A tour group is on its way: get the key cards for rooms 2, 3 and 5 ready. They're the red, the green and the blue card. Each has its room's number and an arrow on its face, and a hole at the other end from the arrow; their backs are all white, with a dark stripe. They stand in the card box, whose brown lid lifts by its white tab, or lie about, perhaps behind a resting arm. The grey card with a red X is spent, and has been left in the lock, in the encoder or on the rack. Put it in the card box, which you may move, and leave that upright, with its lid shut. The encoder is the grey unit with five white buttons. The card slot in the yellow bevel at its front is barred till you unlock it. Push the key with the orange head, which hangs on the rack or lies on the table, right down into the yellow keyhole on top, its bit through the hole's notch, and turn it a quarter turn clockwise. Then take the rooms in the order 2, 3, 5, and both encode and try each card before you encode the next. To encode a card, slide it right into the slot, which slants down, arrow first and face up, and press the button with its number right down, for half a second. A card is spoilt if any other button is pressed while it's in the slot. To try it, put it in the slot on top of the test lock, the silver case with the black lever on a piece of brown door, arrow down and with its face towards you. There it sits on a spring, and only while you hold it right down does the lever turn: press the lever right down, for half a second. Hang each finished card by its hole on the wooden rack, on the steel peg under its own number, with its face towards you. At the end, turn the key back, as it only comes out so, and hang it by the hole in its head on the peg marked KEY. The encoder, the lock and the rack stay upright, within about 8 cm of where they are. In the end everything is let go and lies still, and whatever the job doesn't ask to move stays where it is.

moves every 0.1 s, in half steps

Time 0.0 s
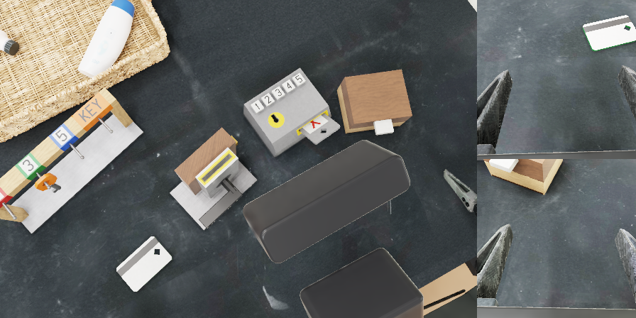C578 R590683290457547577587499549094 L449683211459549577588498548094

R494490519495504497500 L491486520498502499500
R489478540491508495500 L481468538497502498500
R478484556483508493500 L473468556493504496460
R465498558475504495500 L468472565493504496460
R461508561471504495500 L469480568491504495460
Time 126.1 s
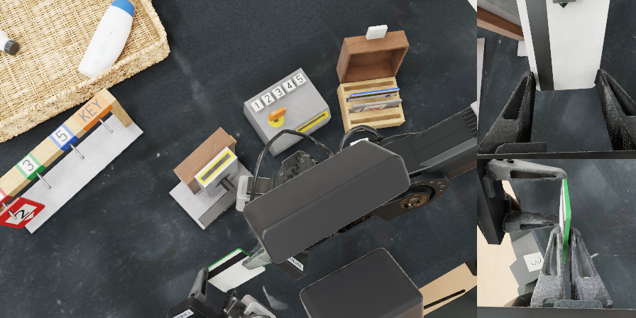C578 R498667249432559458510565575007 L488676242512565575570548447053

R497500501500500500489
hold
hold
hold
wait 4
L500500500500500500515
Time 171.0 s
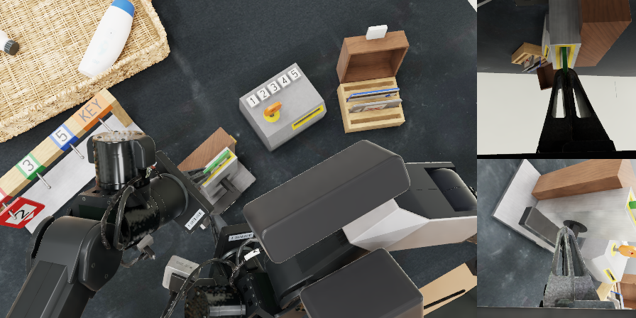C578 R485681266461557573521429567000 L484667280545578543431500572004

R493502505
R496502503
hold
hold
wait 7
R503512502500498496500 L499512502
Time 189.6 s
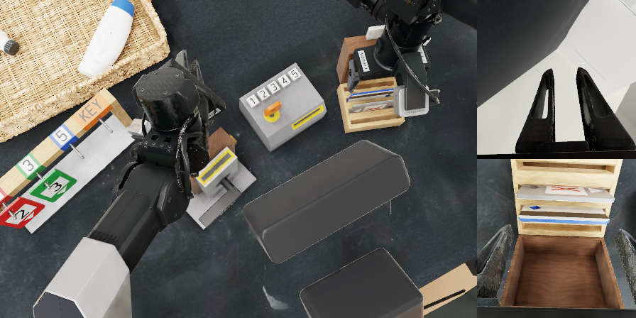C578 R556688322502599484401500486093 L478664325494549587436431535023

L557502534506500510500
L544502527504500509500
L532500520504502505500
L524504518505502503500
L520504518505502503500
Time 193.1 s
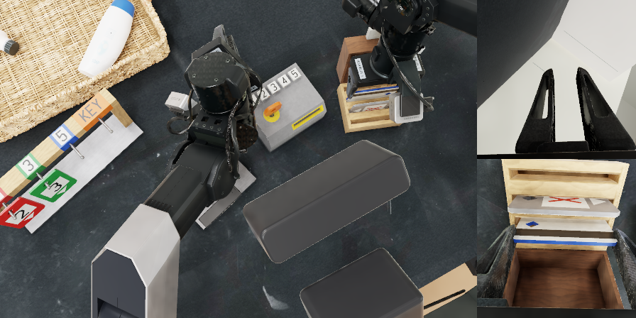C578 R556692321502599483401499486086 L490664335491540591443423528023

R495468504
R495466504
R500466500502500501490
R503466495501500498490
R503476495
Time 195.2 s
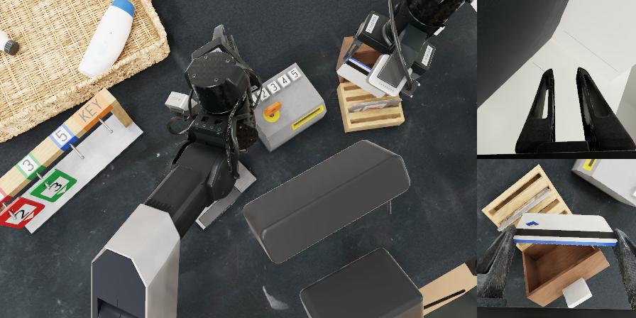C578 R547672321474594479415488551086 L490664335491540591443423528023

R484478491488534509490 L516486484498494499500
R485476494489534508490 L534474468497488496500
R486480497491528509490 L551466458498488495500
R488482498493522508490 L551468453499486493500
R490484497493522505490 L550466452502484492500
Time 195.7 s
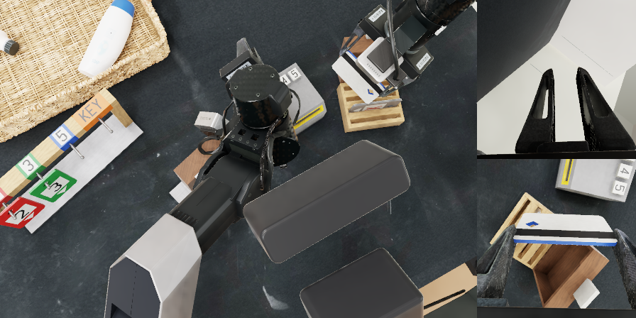C578 R543668320462590479433489573086 L500660326481542589439424523023

R492488498495514504490 L534476468502490497500
R492488498497514505490 L536486468501492494500
R489486499494520506490 L543492460503486490500
R489482499493520508490 L561492452504488489500
R492486498495512504490 L544496467502494492500
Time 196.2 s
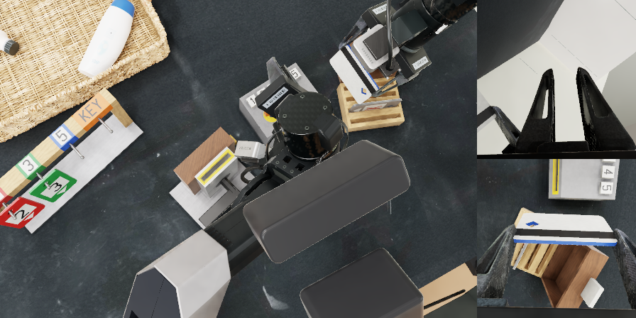C578 R541665320456587481445491583086 L511655317475541588431429514023

R492488498495514504490 L541506468503496490500
R489486499493518505490 L548506460505492487500
R489482499493520508490 L562506450506494485500
R491486500496514507490 L546508466503498490500
R490486497494514506490 L542506466507500488500
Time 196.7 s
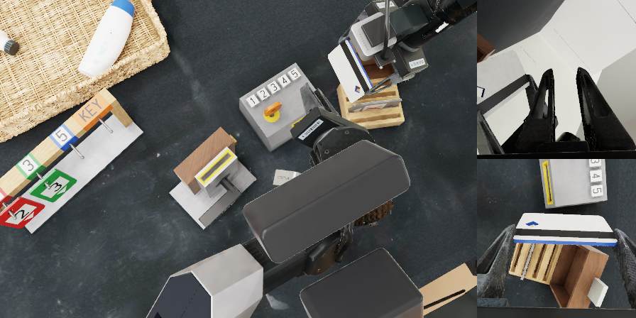C578 R539662320449584483459494591086 L521655308475539589423436507023

R489484496490520506490 L543498460513498484500
R490484497490520506490 L550498455513500484500
R495488497495510504490 L531506474507502492500
R492486498494514506490 L524518486511500492500
R488482498489522508490 L522518489518500489500
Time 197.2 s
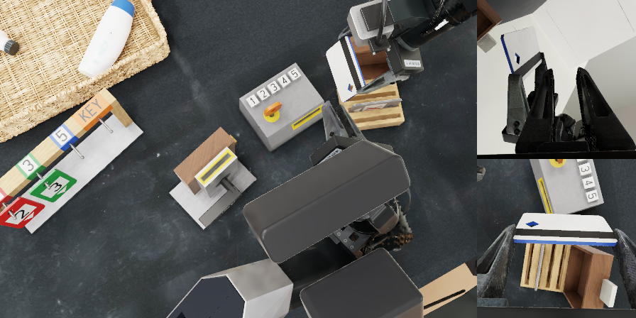C578 R537659320443581485476501597086 L529654301478531593416446498023

R490482497490518506490 L526528490514500492500
R495486497495510504490 L522528498508502498500
R494492499498508503490 L513520510505502498500
R496494500498506503490 L506514515505500498500
R497494498498504503490 L500512516
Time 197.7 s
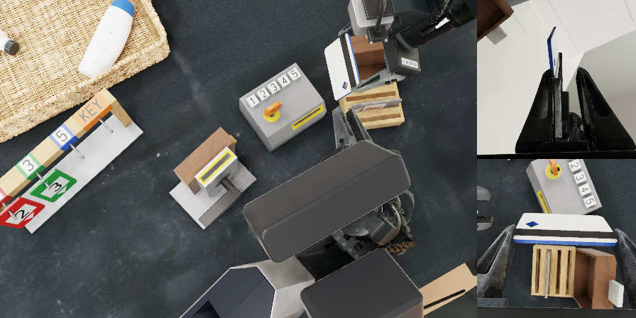C578 R535656320440579487485504599086 L533658302481525595414449496023

R498494499496504503490 L500512516505498498500
R498494499497506501490 L501510514
R497494501499506502490 L501512514504500497500
R497494501 L501508510
L496506507
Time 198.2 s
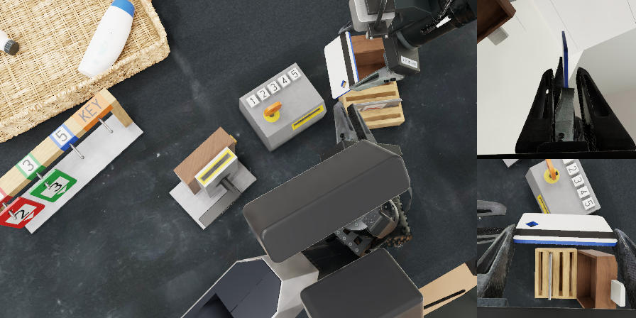C578 R535655320438578489488505599086 L534660304481522596414450495023

L495502504
L495500504
L495500504
L495500504
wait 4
L494502510502498501500
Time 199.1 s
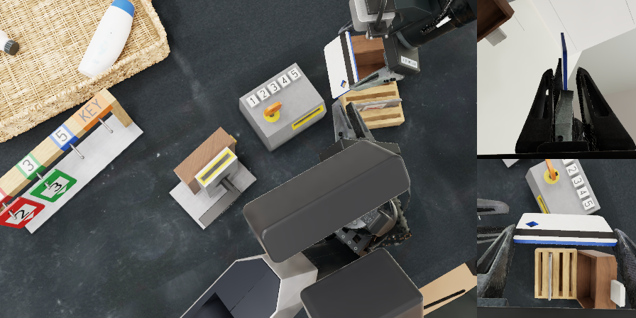C578 R535655320438578489488505599086 L534660305481522596413451494023

L491506520503496499500
L489508524
L492508518
L496504511500498500500
L500504509
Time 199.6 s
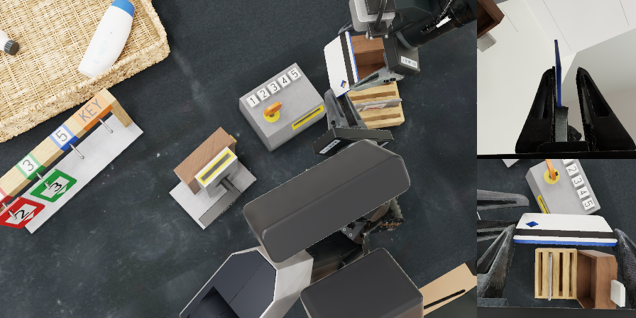C578 R535655320438578489488505599086 L531661309479520596413452491023

L503506511500502500500
L504508514
L501506514
L502504508
L502504505
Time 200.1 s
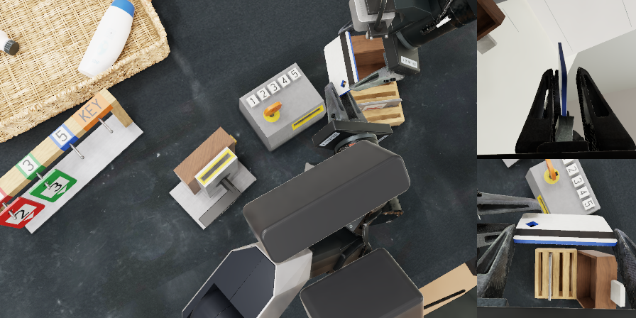C578 R535655320438578489488505599086 L532662312479520596413452491023

L502502501500502500477
L502502501500502500477
L500502500499502502489
hold
hold
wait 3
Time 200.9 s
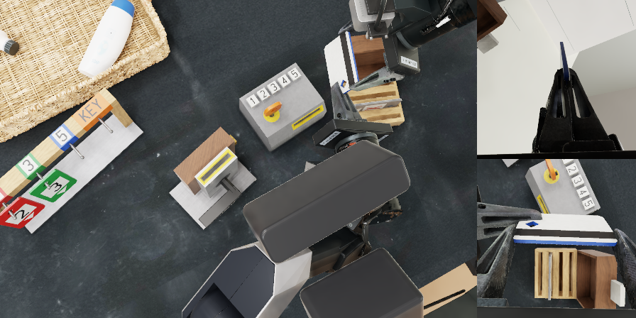C578 R535655320438578489488505599086 L532662312480520596413452492004

hold
hold
R500500500500500500514
R500500500500500500509
R500500500500500500507
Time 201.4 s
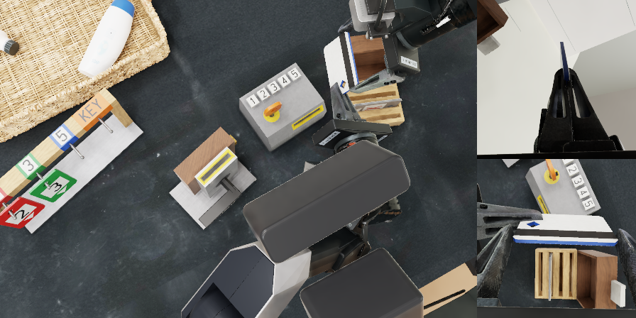C578 R535655320438578489488505599092 L532662312481520596413451493004

hold
L500496500
hold
R504494500
R511488501
R520476505 L498502492498502508497
R530466508 L494504485496504516497
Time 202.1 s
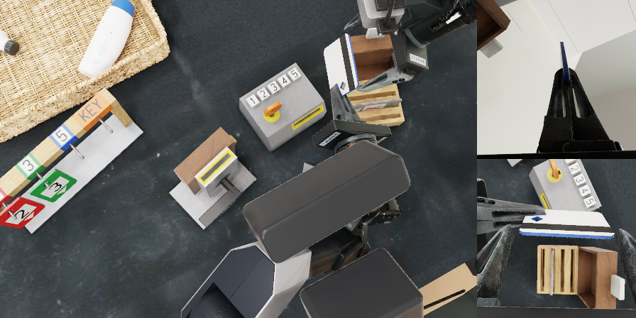C578 R537651319438577488488506599093 L532664312481521596415447495004

R530472500497510498500 L489506478491506525497
R524486493496518495500 L486500476490508531497
R534482476494526494500 L489494475490510534497
R547468462494534494500 L493492476490512534497
R553456454496536495460 L496494479490512531497
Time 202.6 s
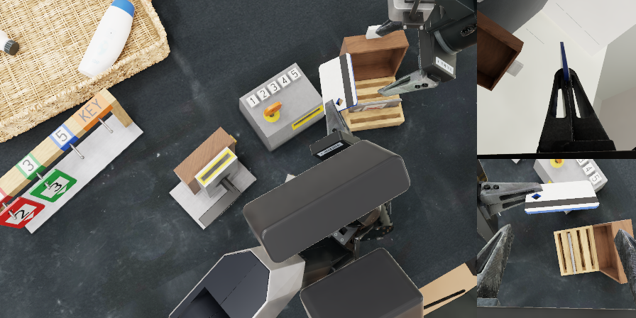C578 R545647315440580495510513599086 L530666306482525595434425507004

R554454452499536497460 L498492483490512531497
R536470468501522498460 L500492488494508519497
R534476468499520497460 L501492489494508519497
R541482468493530496460 L504496489491512529497
R536490472489534496468 L507496488490514534497
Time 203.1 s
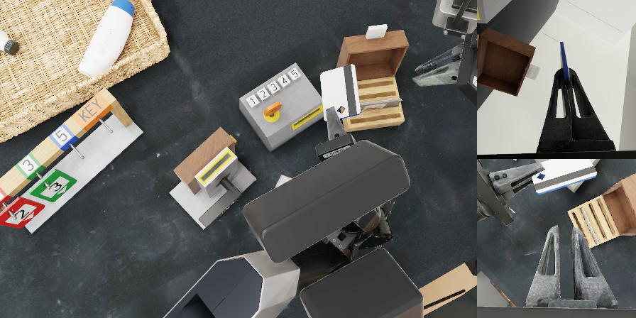C578 R555641308443582507537517591008 L530665304485528595456412519004

R530496483490534494485 L506494490490514534497
R509514505486530492500 L508496491491514532497
R493530521480528491500 L508496491491516532497
R475544536478522490500 L507498492491514529497
R465554547478518490500 L506496494493512526497
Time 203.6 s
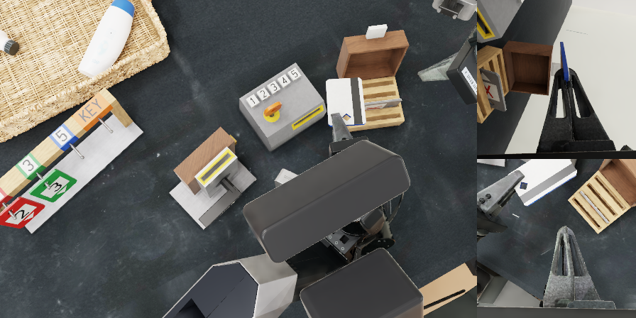C578 R556645311451587509560526575000 L532666302488532594487406531004

R463552546480516491500 L506496497495510520497
R463554546483514490500 L506496497494508519497
R460554547483512490500 L506498497493510521497
R458558547483512490500 L505496498495510520497
R471544532488506493500 L501494498498506512497
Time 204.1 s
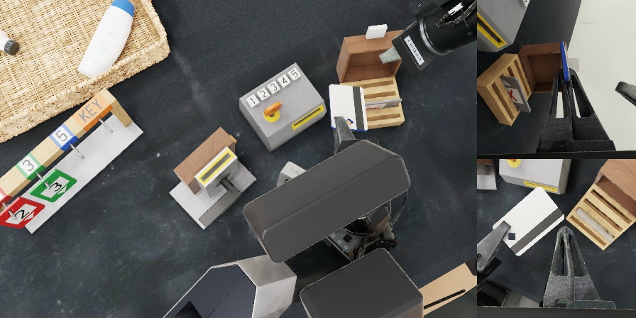C578 R547656321457590503571532563000 L533667301489536593508407536004

R473546528488506493500 L503494499498506512497
R469548535486512492500 L505496498495508518497
R462558543484512491500 L505496498494510519497
R474550529488506493500 L504494497498506512497
R475546528488510493500 L503494499497508517497
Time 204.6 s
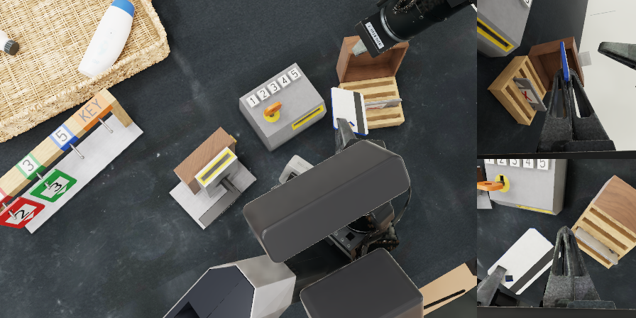C578 R540666328461592497577534554000 L534668301490538592525411539004

R473540533488516493500 L506500497493514528497
R479530525491508495500 L508502498491516532497
R490524510493502496500 L508502498491516532497
R499512502 L505500498491514532497
L505502498491514532497
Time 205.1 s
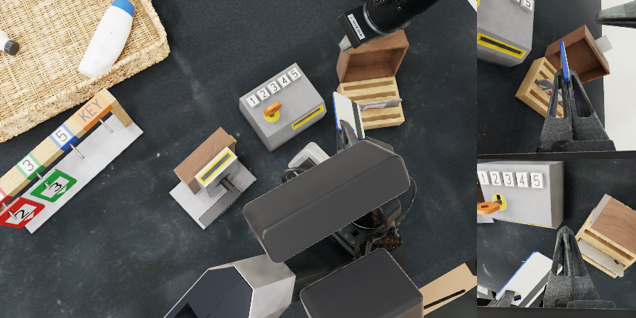C578 R537670332463593495581535547000 L535670300490542590554427541004

L508502498491516532497
L506504497491516532497
L506504497491516532497
L506504497490516534497
L506504497490516534497
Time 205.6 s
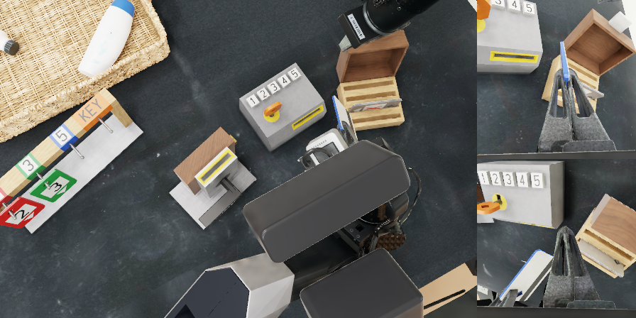C578 R537670332463593495581535547000 L536671300489547588579450536004

L506504497491516532497
L507506495491516532497
L507506495490516534497
L509506496490516534497
L509506496491516532497
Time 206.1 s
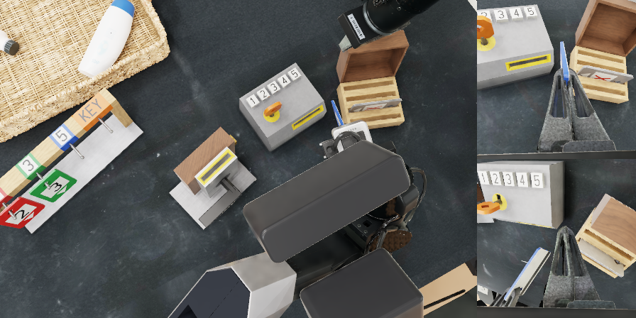C578 R537670332463593495581535547000 L536672299487550585594480526004

L507506495491516532497
L507506495490516534497
L507506495490518534497
L507506495489518533497
L506506494489516533497
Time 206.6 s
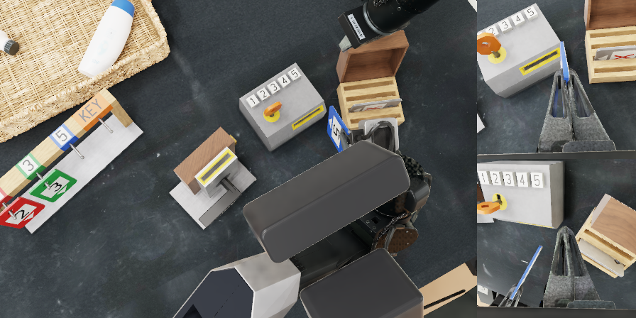C578 R537670332463593495581535547000 L537674298483554583599512512004

L507504495491516532497
L509506496491518532497
L507508495490518534497
L507508495490516534497
L507508495490516531497
